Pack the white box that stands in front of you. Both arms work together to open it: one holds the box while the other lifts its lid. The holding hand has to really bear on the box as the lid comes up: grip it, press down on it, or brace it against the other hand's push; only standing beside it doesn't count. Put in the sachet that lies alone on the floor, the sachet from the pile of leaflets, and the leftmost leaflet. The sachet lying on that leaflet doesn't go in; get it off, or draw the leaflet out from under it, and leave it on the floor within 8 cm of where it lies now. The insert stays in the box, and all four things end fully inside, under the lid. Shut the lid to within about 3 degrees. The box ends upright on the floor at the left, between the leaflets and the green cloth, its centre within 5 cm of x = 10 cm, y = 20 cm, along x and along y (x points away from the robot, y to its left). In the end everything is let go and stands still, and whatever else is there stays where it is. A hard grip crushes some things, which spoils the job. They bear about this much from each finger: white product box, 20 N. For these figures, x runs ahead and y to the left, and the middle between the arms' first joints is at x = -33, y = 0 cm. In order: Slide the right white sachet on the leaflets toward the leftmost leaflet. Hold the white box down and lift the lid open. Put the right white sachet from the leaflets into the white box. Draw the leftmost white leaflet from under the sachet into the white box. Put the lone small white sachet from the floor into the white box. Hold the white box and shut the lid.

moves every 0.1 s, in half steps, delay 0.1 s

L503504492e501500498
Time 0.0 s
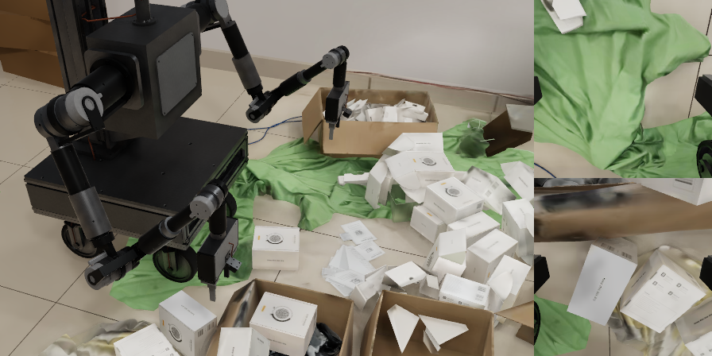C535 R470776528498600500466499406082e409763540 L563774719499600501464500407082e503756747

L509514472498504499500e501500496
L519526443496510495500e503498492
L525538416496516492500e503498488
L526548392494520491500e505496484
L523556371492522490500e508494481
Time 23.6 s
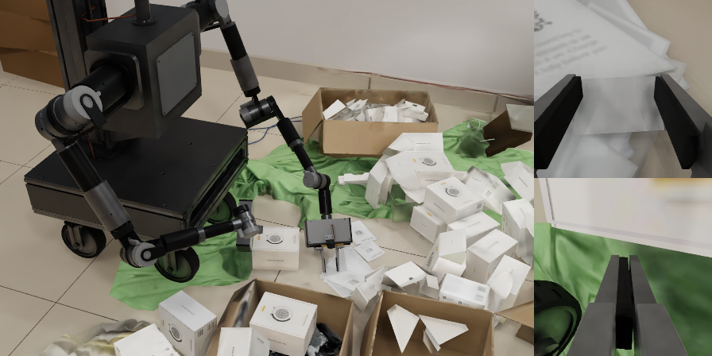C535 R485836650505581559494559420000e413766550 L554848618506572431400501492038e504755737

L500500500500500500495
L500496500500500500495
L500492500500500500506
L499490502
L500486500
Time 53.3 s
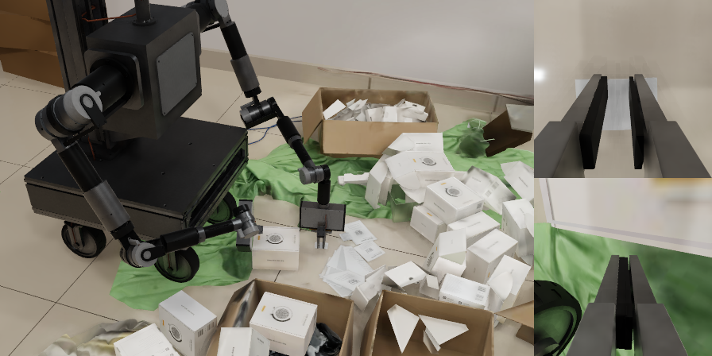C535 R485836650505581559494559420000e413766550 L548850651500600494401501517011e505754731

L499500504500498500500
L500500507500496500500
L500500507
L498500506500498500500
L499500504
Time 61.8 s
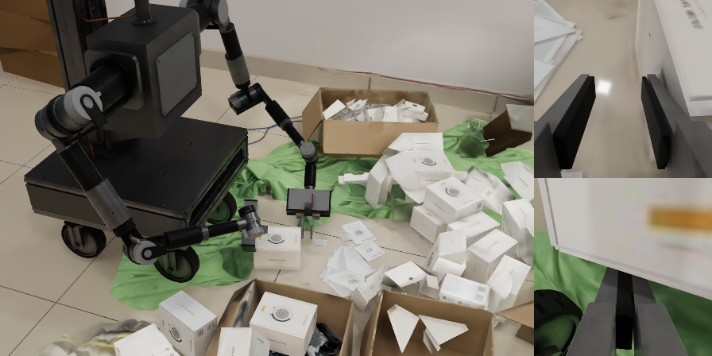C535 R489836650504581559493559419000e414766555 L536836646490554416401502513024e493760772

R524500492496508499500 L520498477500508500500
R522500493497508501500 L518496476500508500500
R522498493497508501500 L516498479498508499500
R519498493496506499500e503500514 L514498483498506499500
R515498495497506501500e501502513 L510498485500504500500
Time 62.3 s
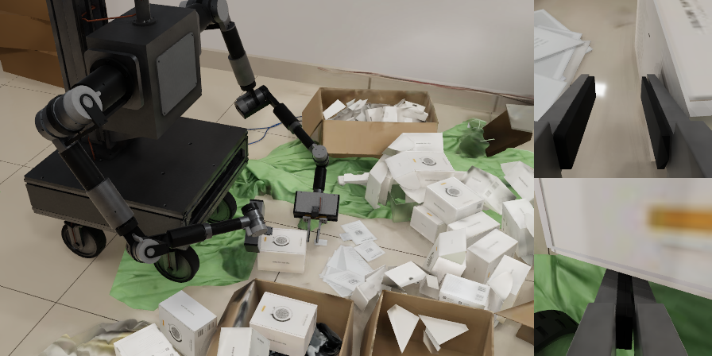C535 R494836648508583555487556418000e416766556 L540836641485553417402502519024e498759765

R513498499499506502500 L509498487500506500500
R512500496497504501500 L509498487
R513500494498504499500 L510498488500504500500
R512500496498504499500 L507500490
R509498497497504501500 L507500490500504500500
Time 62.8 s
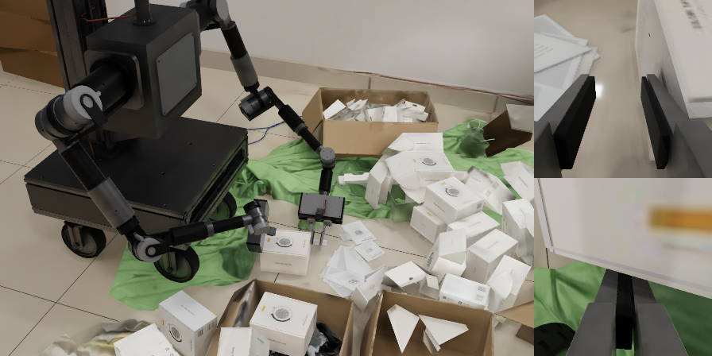C535 R497836647510584553483554417000e416766558 L543836638481554418403502523024e502757759

R509498497 L506500492
R509500497498504499500 L507498490500504500500
R509500497 L503500492
R507500497 L504498493498502499500
R507498497499502502500 L503500495500504500500
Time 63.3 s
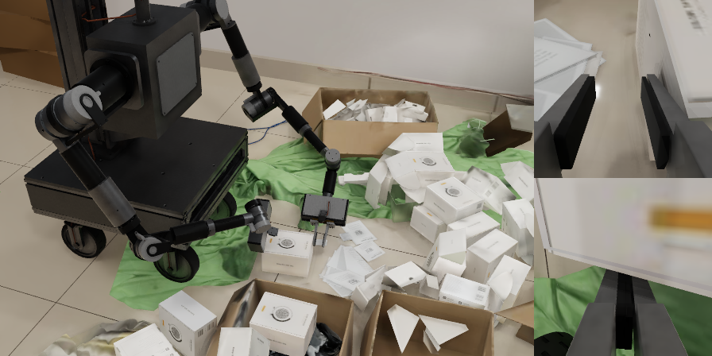C535 R499836647511585551481553417000e417765558 L545836636479554418404502526024e505756754

R508498498 L502500494
R507498500498502499500 L503498495
R506500499 L501500496
R506500499 L501500496498502499500
R504500498500502500500 L501500496
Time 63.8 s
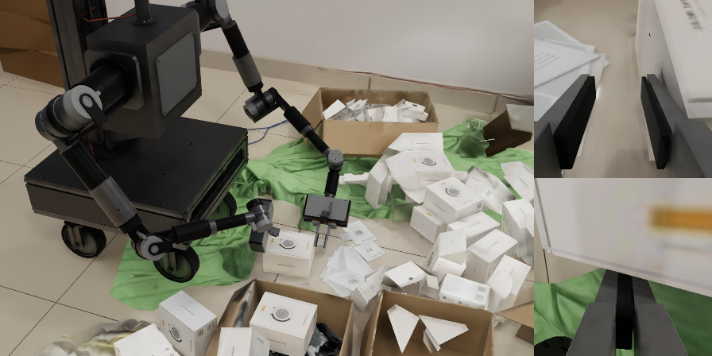C535 R501836646511586550479552417000e418765559 L546836635478554419404502528024e506755752

R506498499 L502500497500502500500
R506500499 L502500497
R506500499498502499500 L501500496
R504498498 L501500496500502500500
R504498498 L502500497
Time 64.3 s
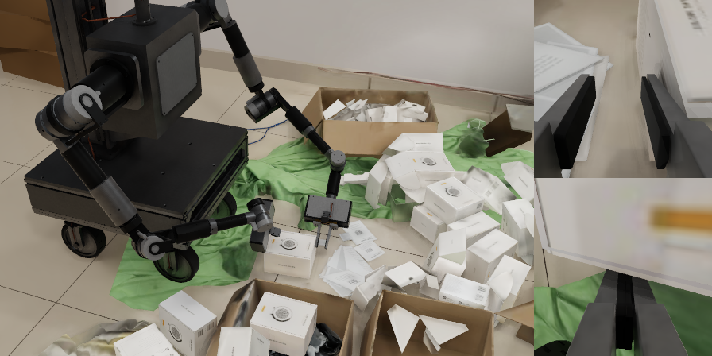C535 R501836646512586550477551417000e419765559 L547836634476554419404502529024e507754750

R506500499499502502500 L502500497500502500500
R507500497 L501500496
R506498499
hold
hold
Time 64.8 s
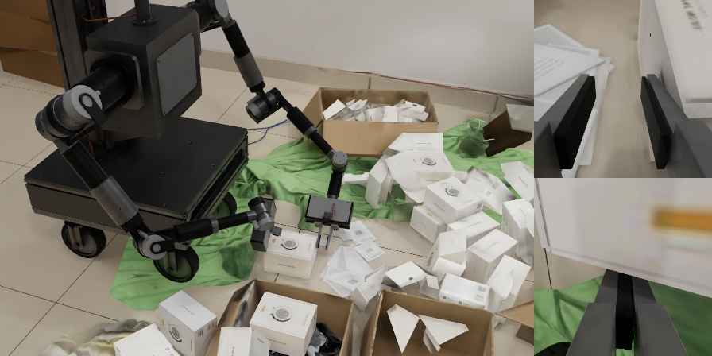C535 R502836646512586549477551417000e419765559 L547836633476554419405502530024e508754748

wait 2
R497492501
R493484503
R496472502
R498462499
R504450498
R508442498
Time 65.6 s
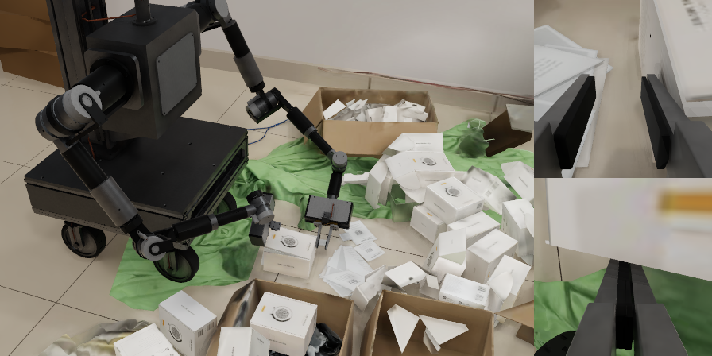C535 R501827646512586549476550417000e420764558 L547836633475554419405502530024e508754748

R514438497
R518436495
R514462497
R507492497
hold
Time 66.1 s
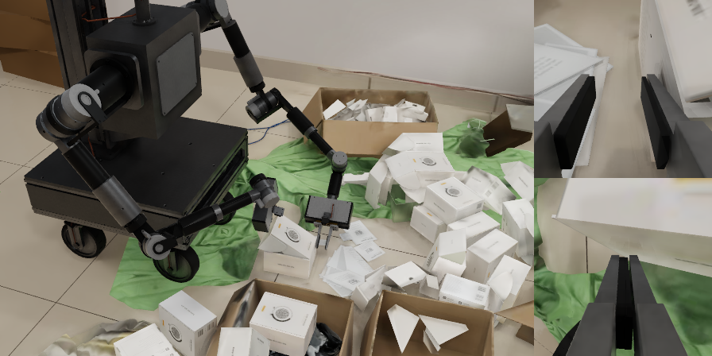C535 R504815646512586549477551417000e424762556 L547836633476554419405502530024e508754748

hold
hold
hold
R512472496
R526446493
R537440491
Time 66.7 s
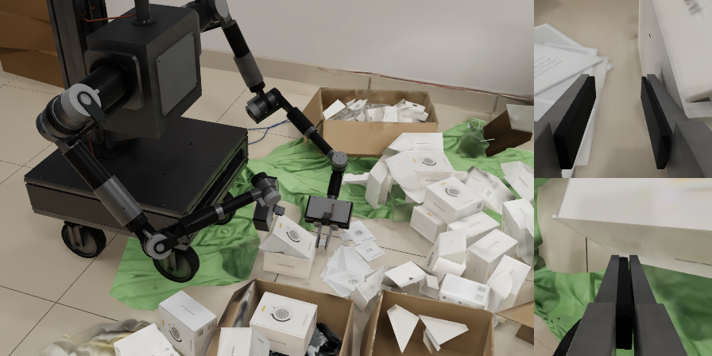C535 R506810645512586549477551417000e427760556 L547836633475554419405502530024e508754748

R541444489
R545452486
R547458488
R526476493
R507494497
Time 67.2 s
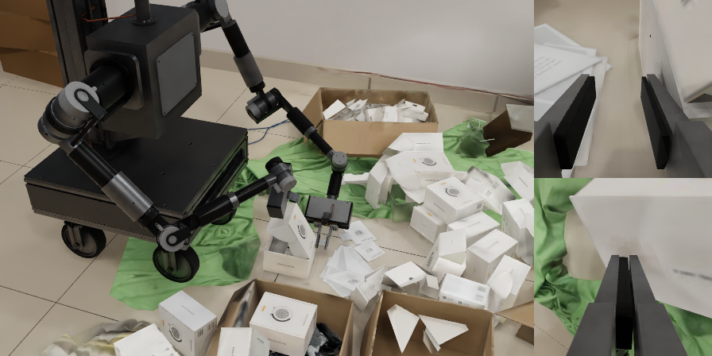C535 R517797642513586550477551417000e436755556 L546836633475554419405501530024e508754748

hold
hold
R509494497
R519490493
R523486494
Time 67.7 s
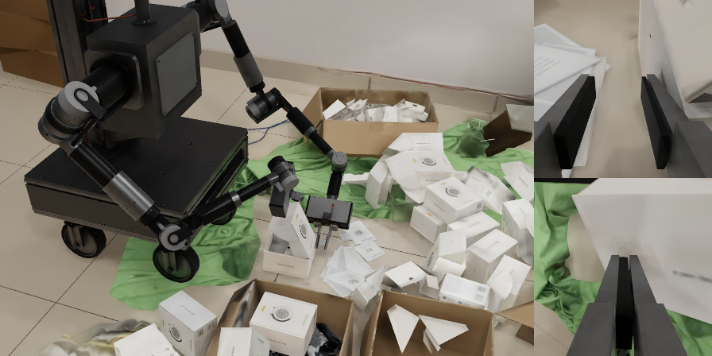C535 R518797642513586550477551417000e438754556 L546836633475554419405501530024e508754748

R523486494
R522488493
R523490494
R526490493
R524490492
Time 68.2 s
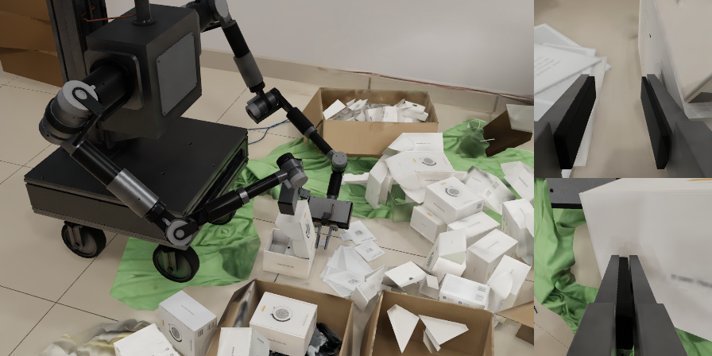C535 R525793640513586550477552417000e442751557 L546836633475554419405501530024e508754748

R524490492
R524492492
R524492492
R524494492
R526494493
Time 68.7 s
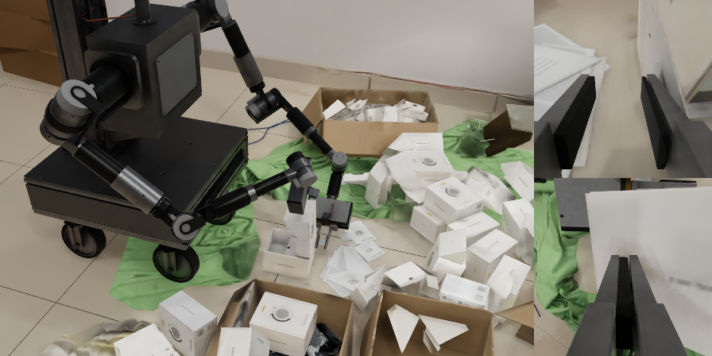C535 R531791638513586550477552417000e446747557 L546836633475554419405501530024e508754748

R524494492
R522496493
R515498495
R515498495
R517498497
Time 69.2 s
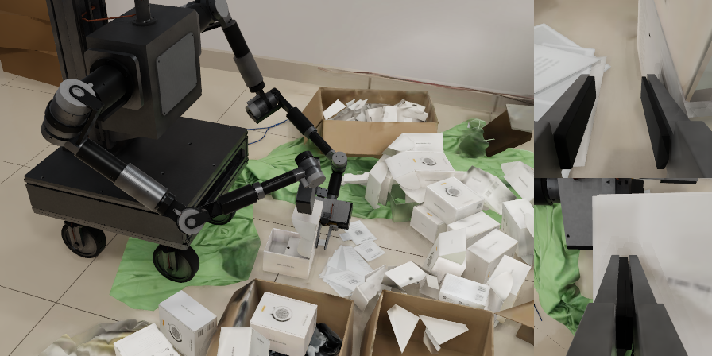C535 R537790636513586550477551417000e450744558 L546836633475554419405501530024e508754748

R515498495
R513498494
R512498496
R511500498
R511500498
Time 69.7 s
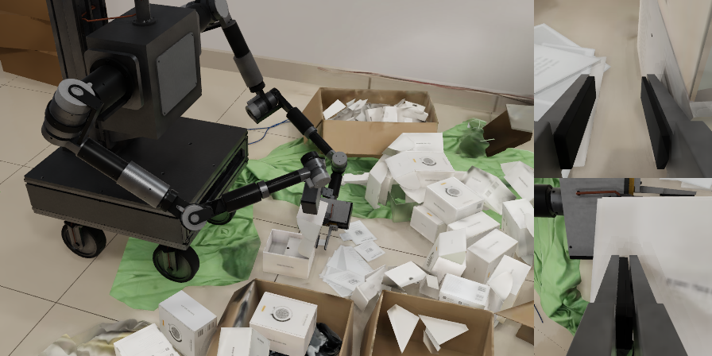C535 R541789635514586550477551417000e453742559 L546836633475554419405501530024e508754748

R509500497e500500512
R507500497e498502511
R504500501
R506500499
R506500499
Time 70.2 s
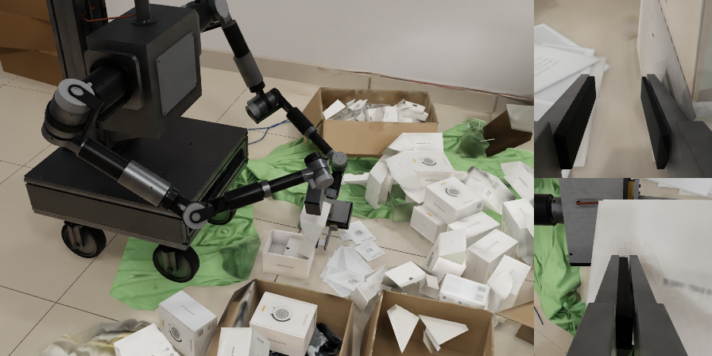C535 R543789634514586549477551417000e454741561 L546836633475554419405501530024e508754748

R506500499
R504500501
R504502501
R504502498
R504500498
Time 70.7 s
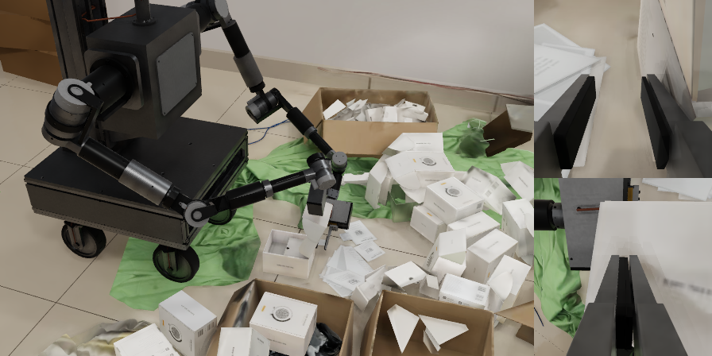C535 R545789633514586550477551417000e454740561 L546836633475554419405501530024e508754748

R504500498
R503500499
R504500501e498504511
R504502501e498504511
R503500502
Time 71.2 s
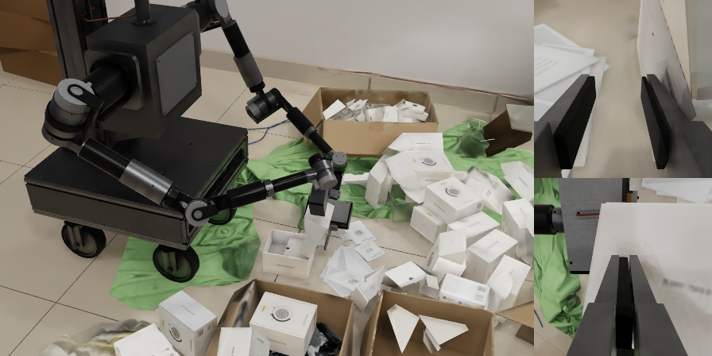C535 R546790633514586549477551417000e455740562 L546836633475554419405501530024e508754748

R504500498
hold
hold
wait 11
L516486513
L533472526
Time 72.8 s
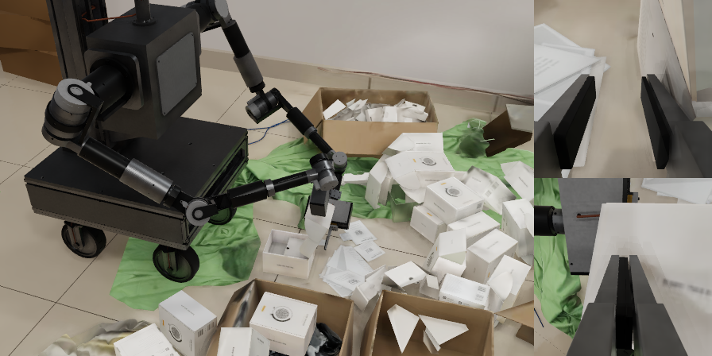C535 R547790633514586549477551417000e455740563 L546836633474554420405501531024e508753749

L538468537506498499500
L543462543511492498500
L536464548518486495500
L527468549520484494500
L515470553522484495538
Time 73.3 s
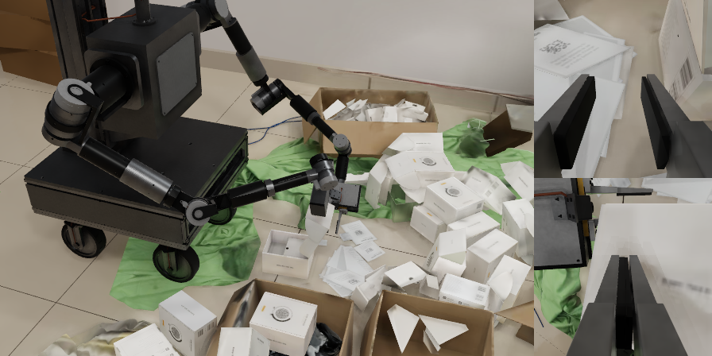C535 R547790633514586549477551417000e455740563 L556826643482562423402500522024e512750762

L511470553523482494538
L499470552523484494510
L491468554522484495500
L494482532512492496500
L497498508
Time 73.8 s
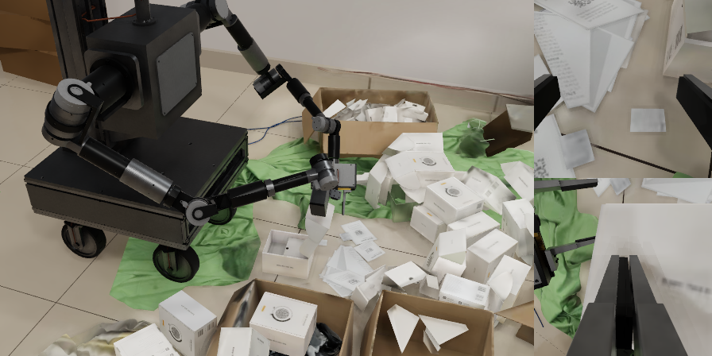C535 R547790633514586549477551417000e455740563 L557817657497577436400501506062e514744779

hold
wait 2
L499514497e490512493
L497554491497500498500e465540472
L486600488e437566451
L464628493e418574439
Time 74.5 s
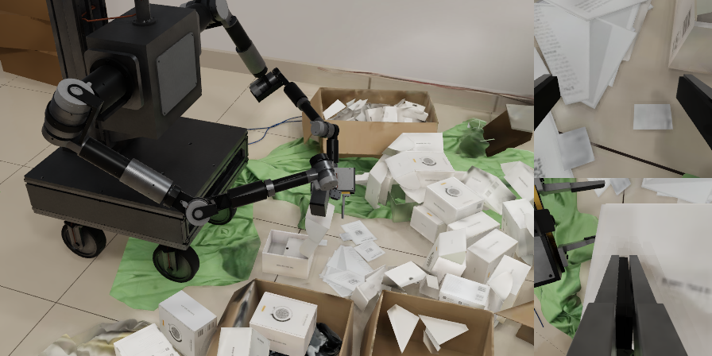C535 R547790633514586549477551417000e455740563 L557826656498576435400503507062e510748777

L447624496501500506500e419564442
L452586500e444540461
L478532497e477514485
L497504498
hold
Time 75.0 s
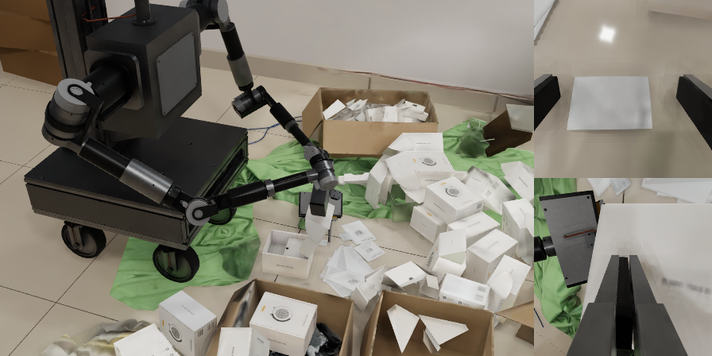C535 R547790633514586549477551417000e455740563 L548848656496577436400500507062e496760766

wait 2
L501502503516500498500
L501502503530500498500
L501496496530502498500
L502498497531502497500
L504498498531500497500
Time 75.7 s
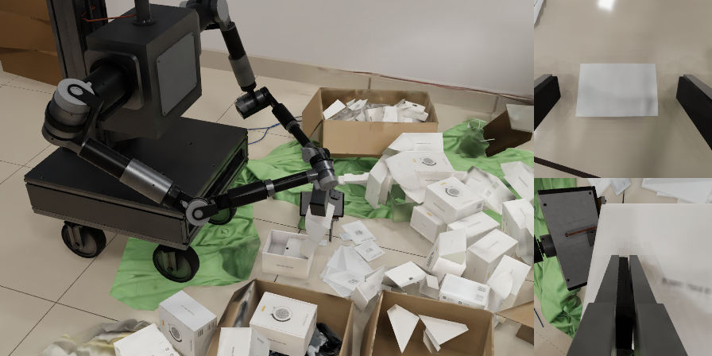C535 R547790633514586549477551417000e455740563 L549849657497589454400500507062e499759761

L502498497530500498500
L502498497531500497500
L503496495531500497500
L502498494530500498500
L502498497530500498500
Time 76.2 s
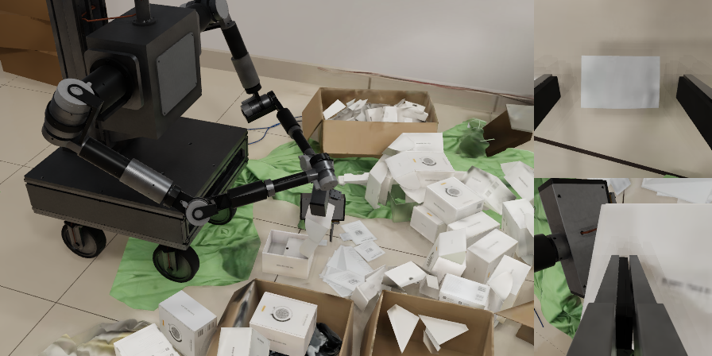C535 R547790633514586549477551417000e455740563 L549849658499599486400500506062e505756746

L503496495516500498500
L502496494
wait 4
L500502500
L500504500
L500504500
